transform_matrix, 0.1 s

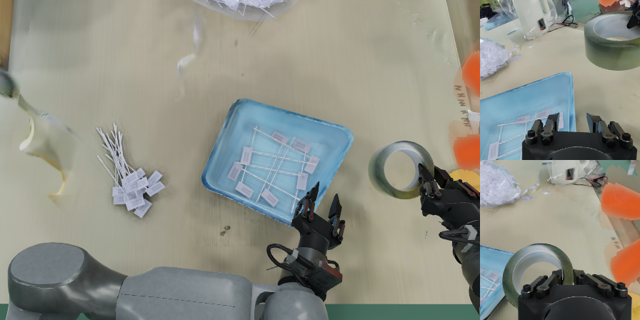R 449 -328 177, 73 0 -68, 0 -100 0, 19. L 418 -164 98, 77 -33 -54, -51 -83 -23, 45. Camera 296 3 853, 24 0 -97, 0 -100 -1
right matrix: 0.682 -0.001 0.731 0.449 -0.001 -1.000 -0.001 -0.328 0.731 0.000 -0.682 0.177; gripper: 0.019
left matrix: 0.373 -0.512 0.774 0.418 -0.458 -0.827 -0.326 -0.164 0.807 -0.233 -0.543 0.098; gripper: 0.045

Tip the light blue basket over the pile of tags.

right matrix: 0.683 0.000 0.730 0.449 -0.001 -1.000 0.000 -0.328 0.730 -0.001 -0.683 0.177; gripper: 0.000
left matrix: 0.375 -0.507 0.776 0.430 -0.463 -0.828 -0.317 -0.159 0.803 -0.241 -0.545 0.075; gripper: 0.044
